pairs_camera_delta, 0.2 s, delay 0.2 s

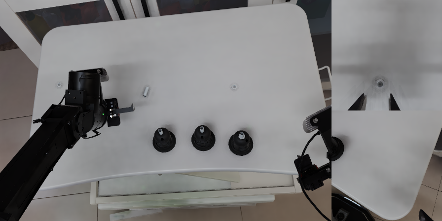R 297 75 734, -12 -14 98, 91 -42 5, 84. L -148 6 910, 7 -6 100, 99 -13 -8, 26. Camera 849, -13 -40 -90

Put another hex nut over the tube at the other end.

R: position x=+0 y=+0 z=+0 rotation rx=+0.1 ry=+0.0 rz=+0.2 grip=+1 | L: position x=+2 y=+1 z=+11 rotation rx=+1.0 ry=+0.4 rz=+0.8 grip=+1
